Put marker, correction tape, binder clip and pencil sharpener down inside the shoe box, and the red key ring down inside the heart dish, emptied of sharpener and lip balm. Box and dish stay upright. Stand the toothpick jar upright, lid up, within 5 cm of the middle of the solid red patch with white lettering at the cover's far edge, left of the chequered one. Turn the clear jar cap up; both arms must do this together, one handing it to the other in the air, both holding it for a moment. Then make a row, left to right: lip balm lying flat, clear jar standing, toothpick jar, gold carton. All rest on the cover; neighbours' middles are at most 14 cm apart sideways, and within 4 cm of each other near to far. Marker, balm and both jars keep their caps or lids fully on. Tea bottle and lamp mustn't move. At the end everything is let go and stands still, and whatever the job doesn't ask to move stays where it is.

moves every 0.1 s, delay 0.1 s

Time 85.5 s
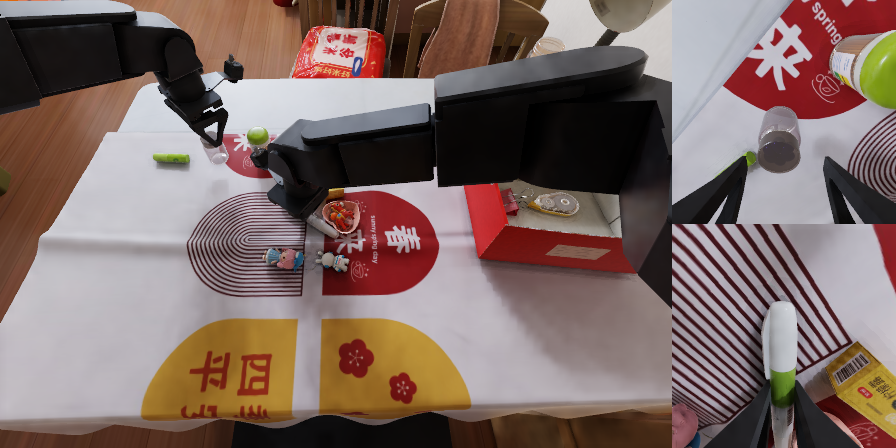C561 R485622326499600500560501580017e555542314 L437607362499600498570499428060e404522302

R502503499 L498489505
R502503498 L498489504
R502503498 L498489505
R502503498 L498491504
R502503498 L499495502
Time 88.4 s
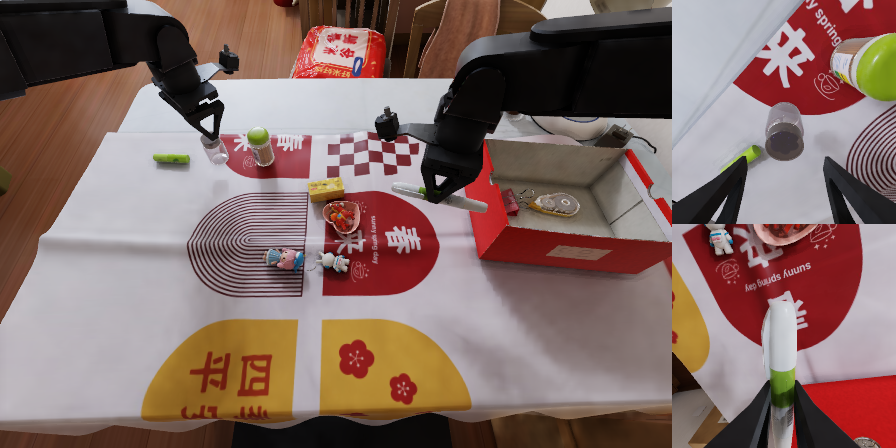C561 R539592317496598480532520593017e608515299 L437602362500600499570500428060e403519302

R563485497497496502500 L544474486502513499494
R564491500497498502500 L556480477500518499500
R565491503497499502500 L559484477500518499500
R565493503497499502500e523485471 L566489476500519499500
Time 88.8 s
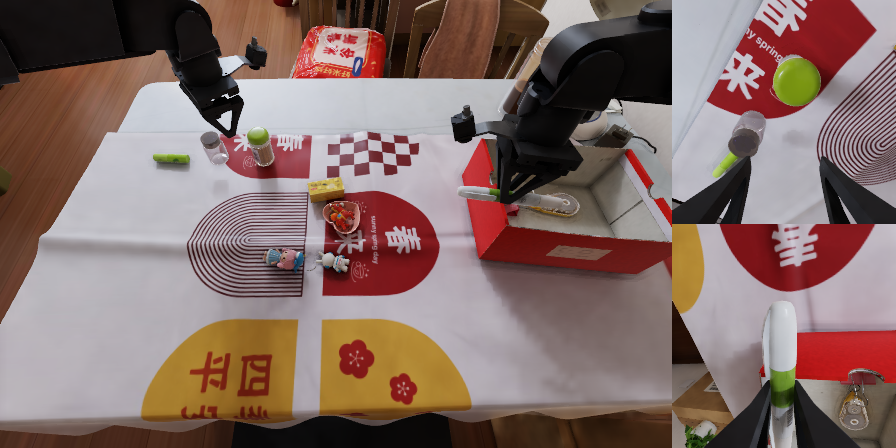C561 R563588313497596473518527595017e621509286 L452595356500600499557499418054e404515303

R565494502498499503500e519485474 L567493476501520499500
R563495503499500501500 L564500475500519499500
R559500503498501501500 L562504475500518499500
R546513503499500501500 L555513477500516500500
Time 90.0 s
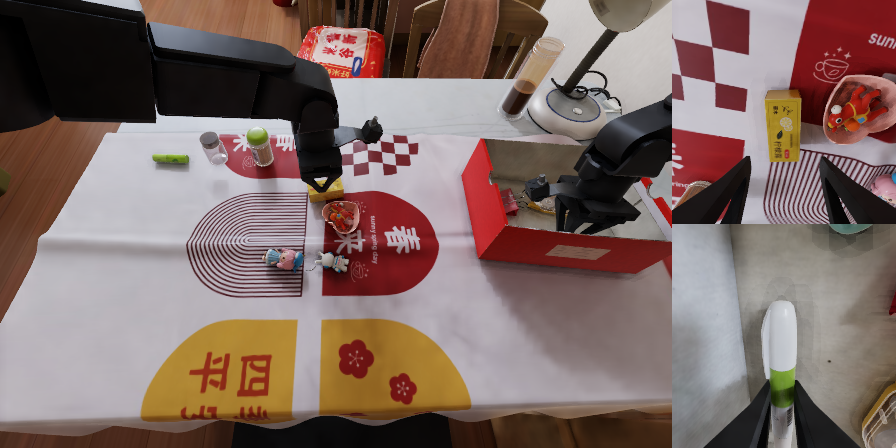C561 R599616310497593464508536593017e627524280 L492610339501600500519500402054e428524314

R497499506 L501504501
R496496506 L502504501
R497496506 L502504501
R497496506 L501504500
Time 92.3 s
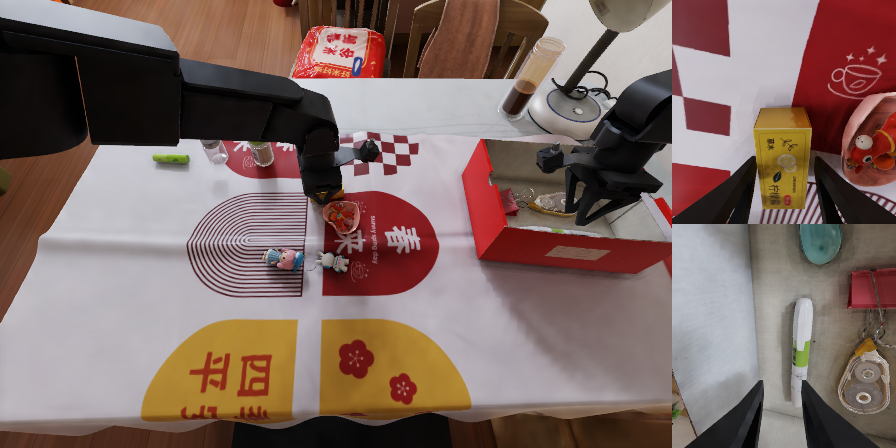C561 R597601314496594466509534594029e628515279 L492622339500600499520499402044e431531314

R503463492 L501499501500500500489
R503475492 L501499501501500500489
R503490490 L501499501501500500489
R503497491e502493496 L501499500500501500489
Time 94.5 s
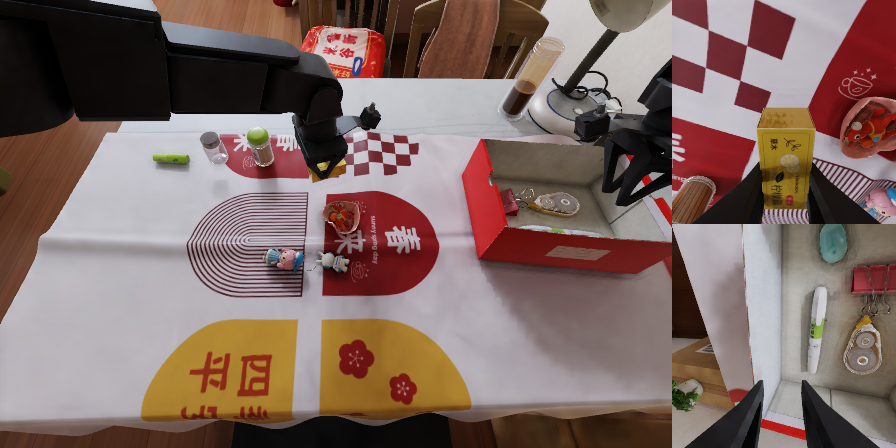C561 R598586312496594466509534594029e630505274 L492610346500600499538499408028e430525314

L484502538501476501500
L489507531500478500500
L493515521499484500500
L492520515499489500500
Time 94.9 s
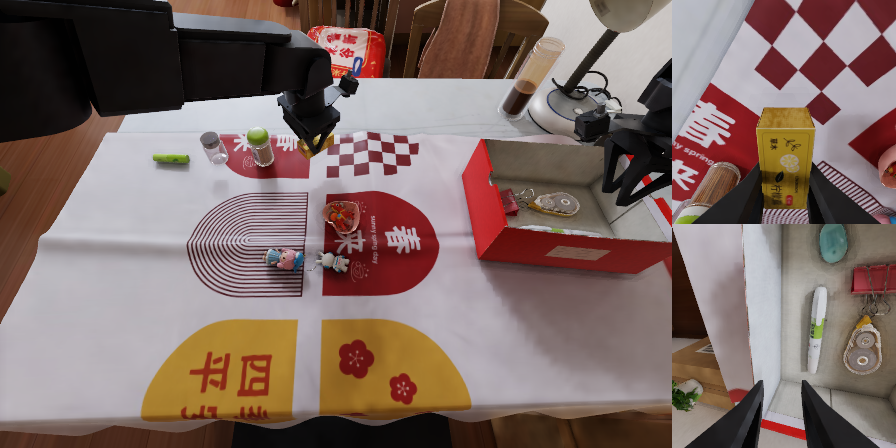C561 R598586312496594466509534594029e630505274 L487611359500600500564501423028e433527315

L494525508499493500500
L495527504499496500500
L496522501
L495516501
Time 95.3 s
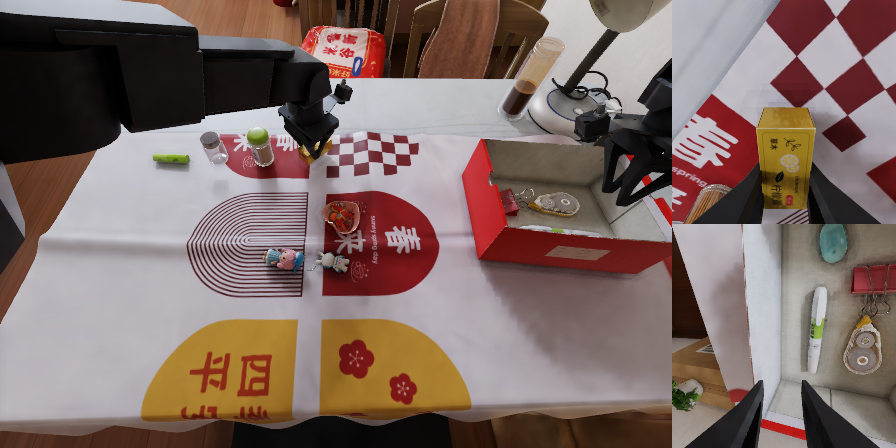C561 R598586312496594466509534594029e630505274 L487619362500600499570499428028e437532315

L494509501
L494505501
L495505500
L495505500
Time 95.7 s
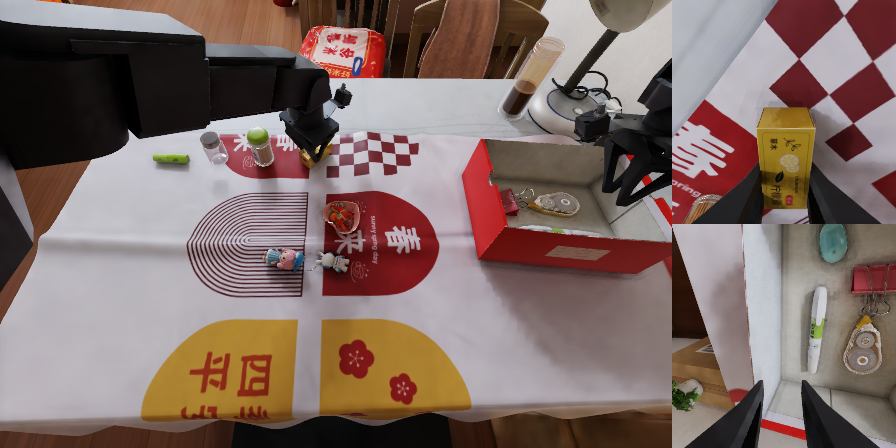C561 R598586312496594466509534594029e630505274 L487621362501600499570499429028e438534315

L495505500
L495505500
L496504499
L497502500
L498501500
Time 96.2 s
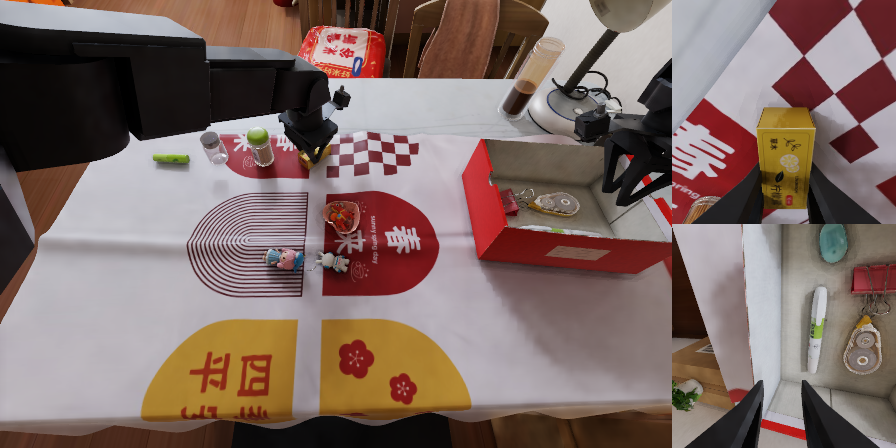C561 R598586312496594466509534594029e630505274 L486622362500600499570499429028e438534315

L498501500
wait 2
L499500500500500500520
L499500500500500500520
L498500500500500500513
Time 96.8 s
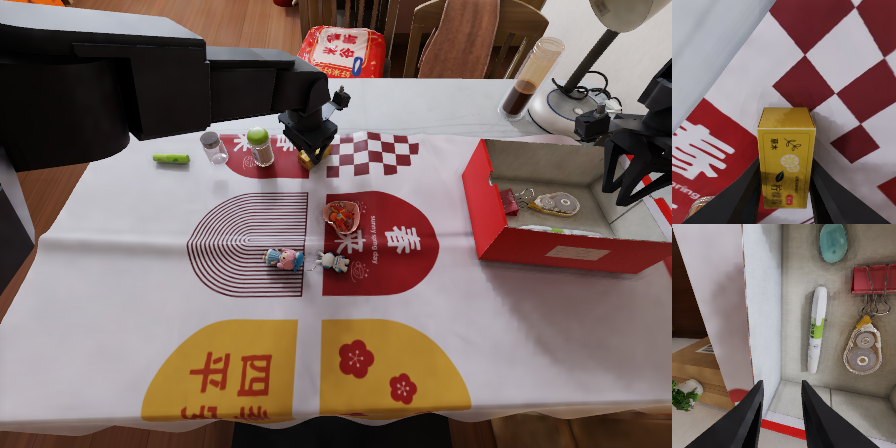C561 R598586312496594466509534594029e630505274 L486622362500600499570499429041e438534315

hold
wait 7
L500490500
L500480500
L501463495
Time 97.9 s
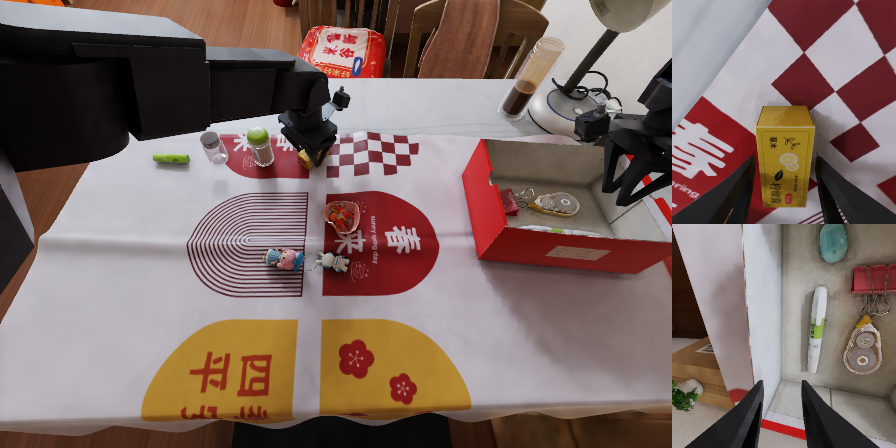C561 R598586312496594466509534594029e630505274 L485622361499600498570499429048e436533315

L503446494
L505442482503502497500
L508447470502502497500
L509456458500504497500
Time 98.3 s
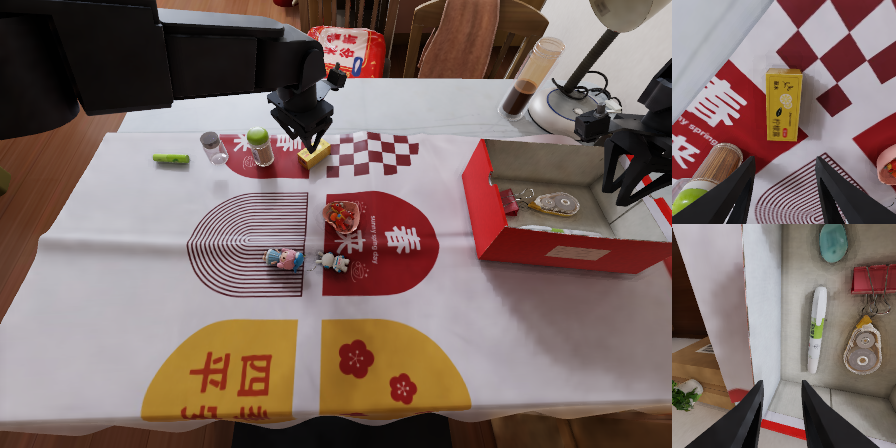C561 R598586312496594466509534594029e630505274 L483606356498600499572501431048e428525314

L510459459501504497500
L509465468501504498500
L507471478501504498500e493475497
L506482490e498481499
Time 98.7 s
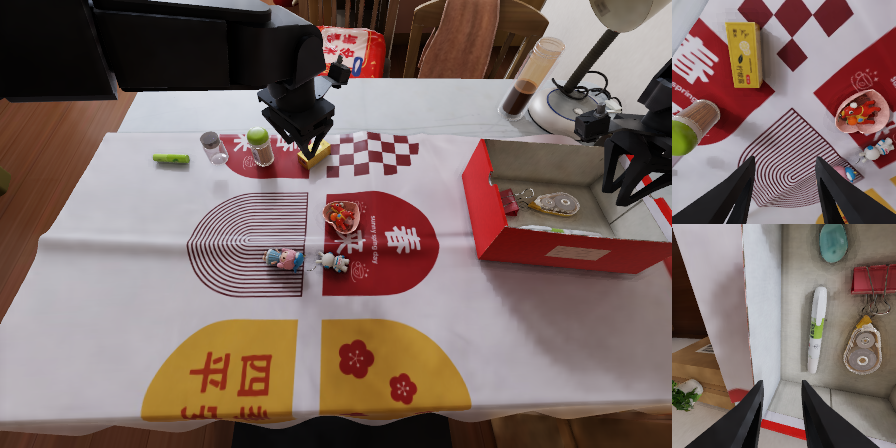C561 R598586312496594466509534594029e630505274 L485595342499600498571499430048e420518311

L500488499
L499495501
L499496501
L499496501
L499496501
L500496501
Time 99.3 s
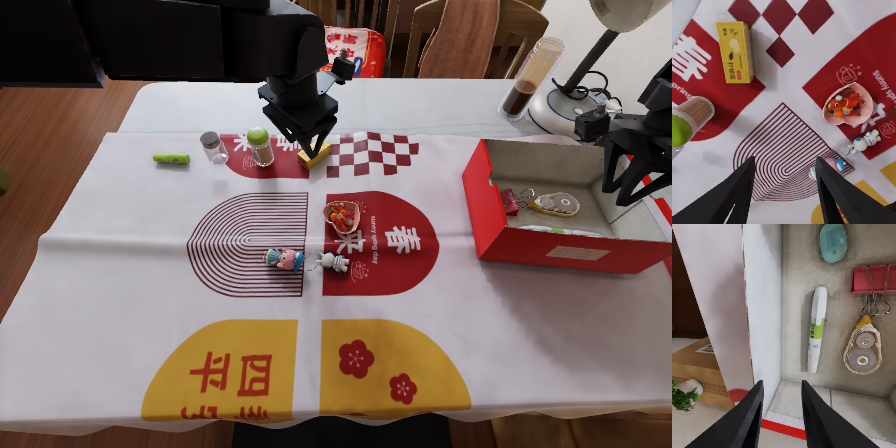C561 R598586312496594466509534594029e630505274 L486592340500600498570499429048e420515311

L500496501
L500497501
hold
hold
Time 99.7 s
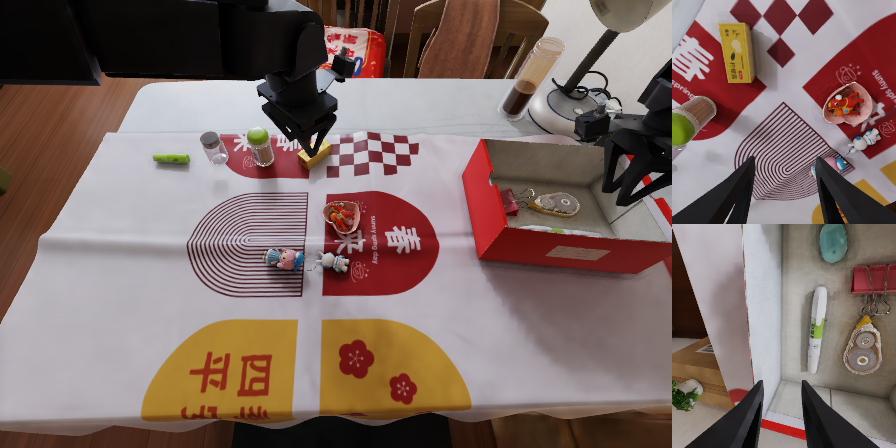C561 R598586312496594466509534594029e630505274 L486591341500600499570499428048e420514311

hold
hold
hold
hold
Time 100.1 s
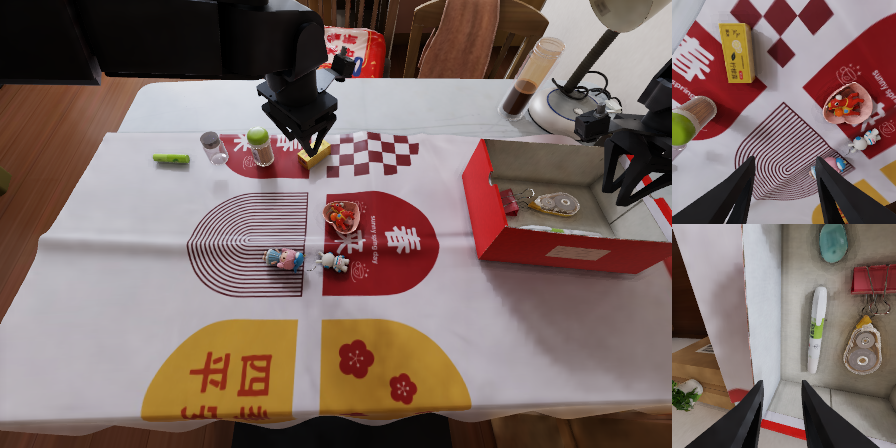C561 R598586312496594466509534594029e630505274 L486591341500600499570499428048e420514311

hold
hold
hold
hold
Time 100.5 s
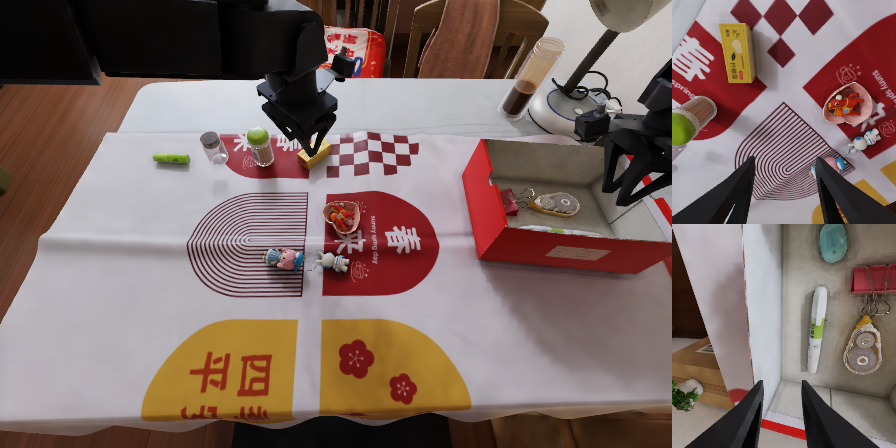C561 R598586312496594466509534594029e630505274 L486591341500600499570499428048e420514311

hold
hold
hold
hold
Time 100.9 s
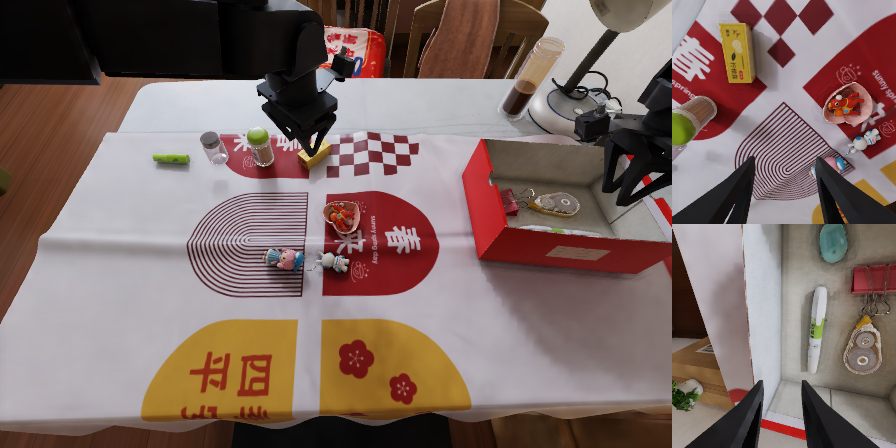C561 R598586312496594466509534594029e630505274 L485591341500600499570499428048e420514311

done
